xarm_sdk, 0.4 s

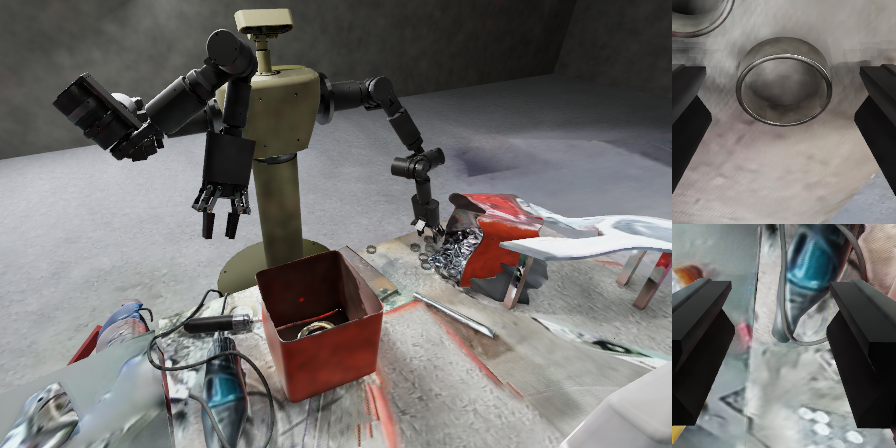R 450 -280 387, 27 -36 -89, -11 91 -40, 37. L 312 471 23, -10 35 -93, -96 -29 -1, 55. Camera 1097 -350 821, -73 39 -56, 47 88 0
right.set_servo_cartesian([449.8, -279.8, 387.1, -156.0, 11.9, -168.0])
right.set_gripper_position(404)
left.set_servo_cartesian([312.0, 471.5, 23.2, -179.7, 21.1, -73.1])
left.set_gripper_position(604)

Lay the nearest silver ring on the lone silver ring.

right.set_gripper_position(421)
left.set_servo_cartesian([312.1, 471.1, 20.6, -179.7, 21.1, -73.1])
left.set_gripper_position(537)
